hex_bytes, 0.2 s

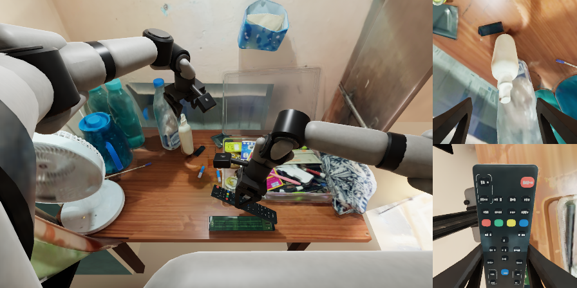R 64 513 294, -36 90 -25, 18 33 93, 41. L -97 410 551, -10 99 10, -71 0 -71, 63. Base. Camera 619, 0 72 70, 100 0 0

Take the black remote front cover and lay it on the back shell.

87D85585A65C5EF6A0FFF7D77EB7DB7FC7E07D649A800800800
